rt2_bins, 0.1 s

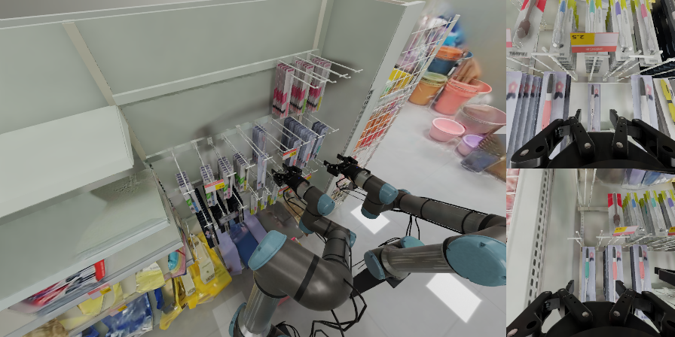R 497 -272 963, 98 0 -18, 0 100 0, 87. L 591 -17 943, 98 5 -17, -5 100 0, 64. Camera 70 433 1690, 58 -34 -74, -50 -86 0

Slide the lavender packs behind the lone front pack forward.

0 128 128 128 128 128 128 0 133 128 128 128 128 128 69
